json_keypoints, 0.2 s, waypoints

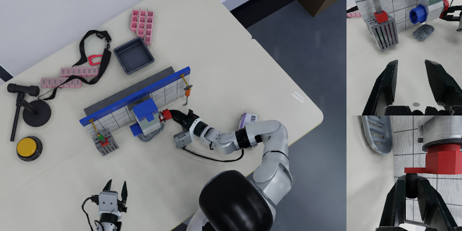R 354 -85 49, 91 31 -26, 29 -4 96, 13. L 259 188 109, 66 -62 -41, -68 -73 1, 39. Camera 80 115 1139, 23 -17 -96, -59 -81 0
{"right": {"points": [244.7, -122.9, 80.1, 349.7, -84.5, 33.4, 359.0, -85.9, 64.5]}, "left": {"points": [178.9, 263.0, 158.4, 238.7, 166.7, 109.2, 278.7, 209.6, 108.8]}}

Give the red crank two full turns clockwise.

{"right": {"points": [245.1, -122.6, 81.2, 346.7, -83.8, 23.1, 362.8, -86.2, 77.0]}, "left": {"points": [179.0, 263.0, 158.5, 238.4, 166.2, 109.4, 279.2, 210.0, 109.0]}}
